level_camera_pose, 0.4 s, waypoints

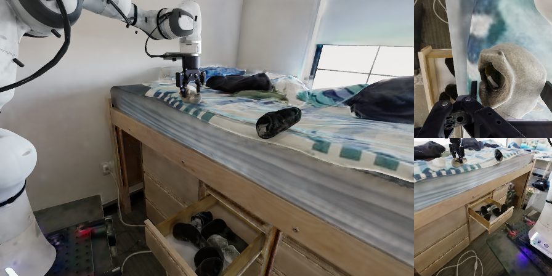R -58 183 888, 4 100 0, 74 -3 68, 76. Camera 176, 2 40 92, 100 -6 0
R485546472504600500574497568076

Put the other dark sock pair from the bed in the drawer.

R485544474501600503572497570076
